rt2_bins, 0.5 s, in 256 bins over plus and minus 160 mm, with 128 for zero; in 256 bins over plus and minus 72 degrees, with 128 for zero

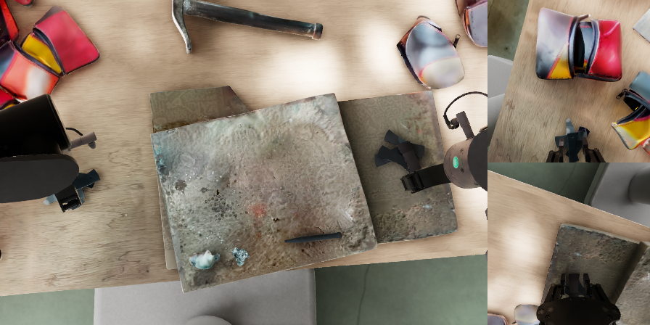R 287 -309 39, 8 3 -100, -37 93 0, 31. L 281 188 27, -3 8 -100, 92 40 0, 31. Camera 151 -7 857, 19 -6 -98, -2 -100 6

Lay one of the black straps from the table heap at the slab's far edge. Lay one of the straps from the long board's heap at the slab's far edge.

0 128 128 121 128 128 128 154 128 128 121 128 128 128 156
